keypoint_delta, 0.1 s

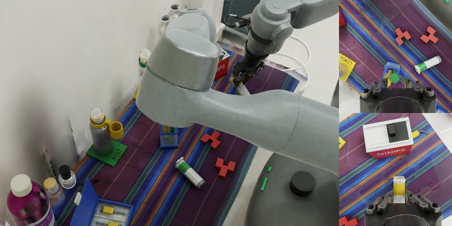R 211 999 906, -13 98 15, 88 5 46, 25. L 20 915 731, -11 99 6, 30 9 -95, 35. Camera 1068, 0 78 62, 100 0 0

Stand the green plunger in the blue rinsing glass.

R493515498539504502496500477 L501500499501500495498500503
